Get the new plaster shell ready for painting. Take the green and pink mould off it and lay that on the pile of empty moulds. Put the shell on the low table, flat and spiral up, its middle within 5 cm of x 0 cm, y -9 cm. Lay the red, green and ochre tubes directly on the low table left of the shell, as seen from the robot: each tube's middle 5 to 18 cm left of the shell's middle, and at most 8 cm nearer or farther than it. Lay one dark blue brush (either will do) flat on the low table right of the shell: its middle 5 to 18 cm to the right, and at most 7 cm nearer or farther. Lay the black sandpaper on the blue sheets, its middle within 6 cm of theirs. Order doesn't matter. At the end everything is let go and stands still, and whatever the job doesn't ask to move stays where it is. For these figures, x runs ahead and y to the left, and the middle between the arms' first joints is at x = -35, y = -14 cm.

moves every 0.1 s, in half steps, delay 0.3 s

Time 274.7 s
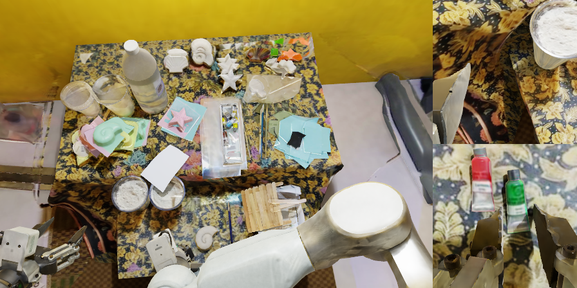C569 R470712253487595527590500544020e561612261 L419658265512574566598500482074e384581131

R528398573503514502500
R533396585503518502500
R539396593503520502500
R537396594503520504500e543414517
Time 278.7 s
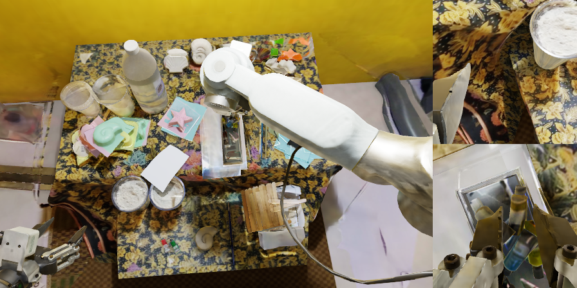C569 R511677343509596528595500469020e573592267 L419658265512574566598500482074e384581131

R500506500497514501500
R503504499500508500500
hold
hold
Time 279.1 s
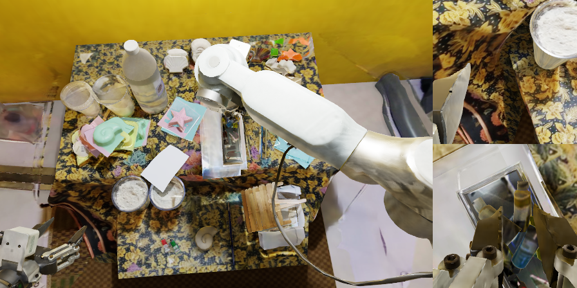C569 R510678343512596525592499460020e570593267 L419658265512574566598500482074e384581131

hold
hold
R503504499498502499494
R502504497498502499494
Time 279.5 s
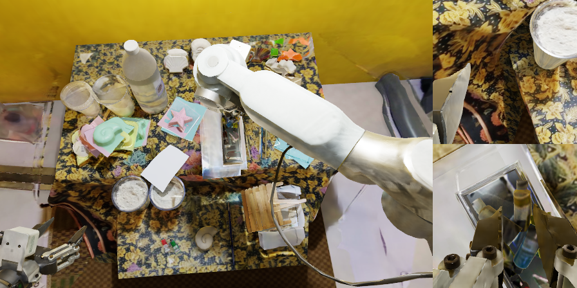C569 R510678343512596525591499459020e569593267 L419658265512574566598500482074e384581131

R500508496500500500495
R499512497
R501514498
R500514500
R500510500
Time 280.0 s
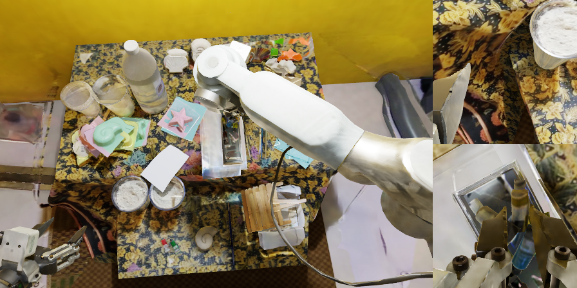C569 R510679342512596525591499459015e569594267 L419658265512574566598500482074e384581131

R500508500
R498504499
hold
hold
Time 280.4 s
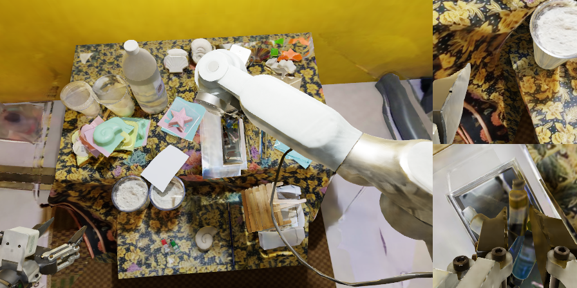C569 R511681342512596525591499459015e569595267 L419658265512574566598500482074e384581131

hold
R498502499500500500492
R498502499500500500492
R500502500500500500494
hold
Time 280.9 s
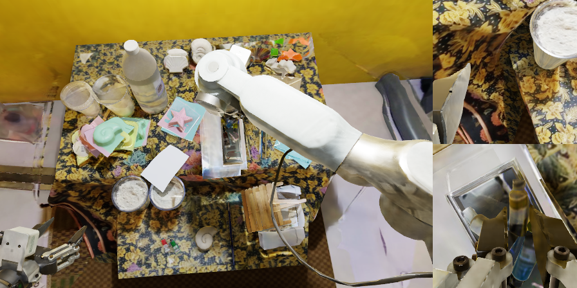C569 R510682342512596525591499459012e569595267 L419658265512574566598500482074e384581131

R500498504512490495500
R498494508525480489500
R495494504526472490490
R495492504523470492490
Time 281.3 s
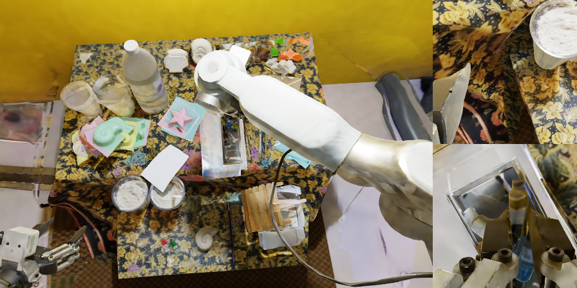C569 R511681344513595529592499461011e571595267 L419658265512574566598500482074e384581131

R502486508514474496490
R501482507507478499490
R501472507497480501490
R499468502486480501490
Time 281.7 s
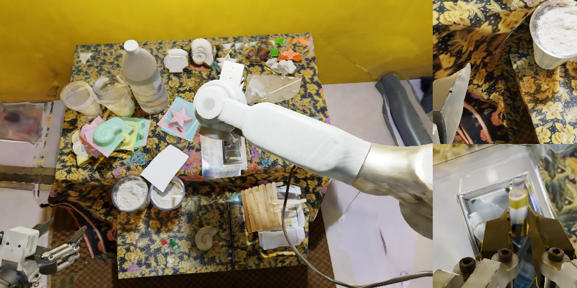C569 R510681345511588545598498479011e577593266 L419658265512574566598500482074e384581131

R494464503482480504490
R495464504483480502490
R500478504490490501490
R501488507
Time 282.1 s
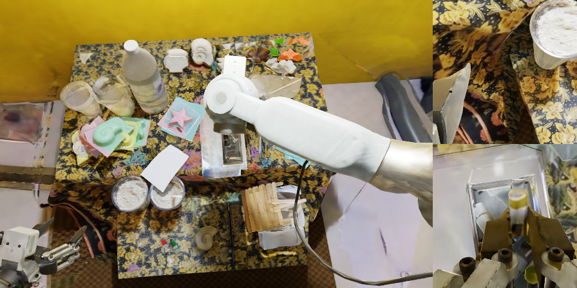C569 R509676345503592539600498495011e580590266 L419658265512574566598500482074e384581131

R497496501
R497496501
R497496501
R497496501
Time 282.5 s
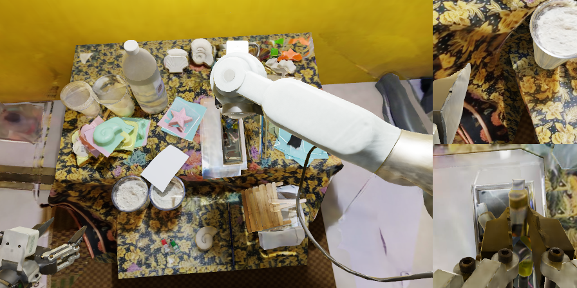C569 R510674345502594535600499499011e581588267 L419658265512574566598500482074e384581131

R497496501
R499496502
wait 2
R488498473500496500490
R479498444500492500490
R458500403498486499490
R451502376497484498490
R442504362496482500490
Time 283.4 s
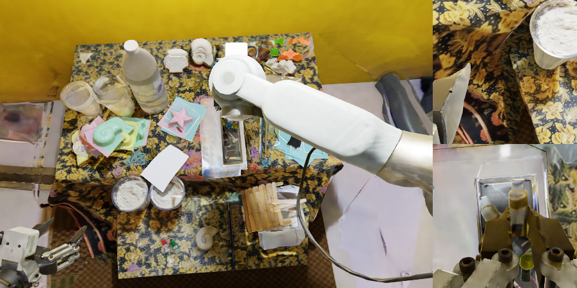C569 R508673340501593536600499501011e582588266 L419658265512574566598500482074e384581131

R445504361496482500490
R445504361496480500490
R445504361496480500490
R445508361497482501490
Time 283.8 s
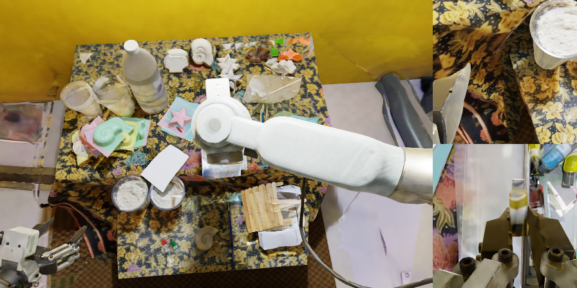C569 R498673316498594534599498511011e584589266 L419658265512574566598500482074e384581131

R445512361498482499490
R450538369497478498490e455506507
R452560377496478500490e451510505
R466586394497480498490
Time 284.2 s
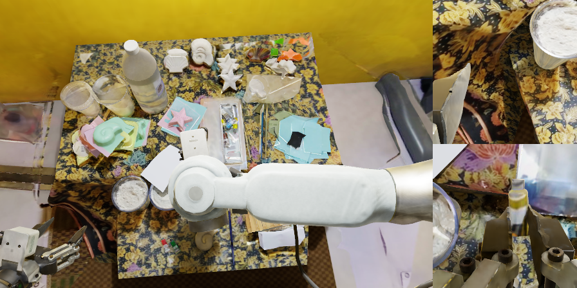C569 R487674289495595531597498522011e580591266 L419658265512574566598500482074e384581131

R465600400495480497490
R471606405495480497490
R471602417497482498490
R487596447497490498490
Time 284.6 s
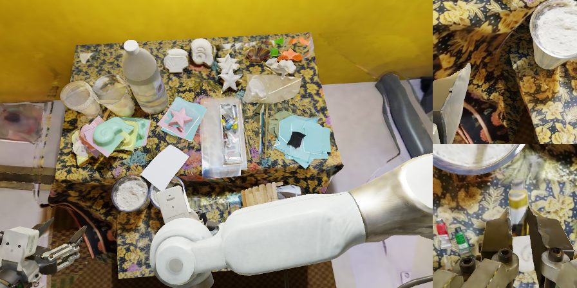C569 R478689267490596528593499536011e571597266 L419658265512574566598500482074e384581131

R495590472
R503566495
R503546495e504544481
R502522501e508532486
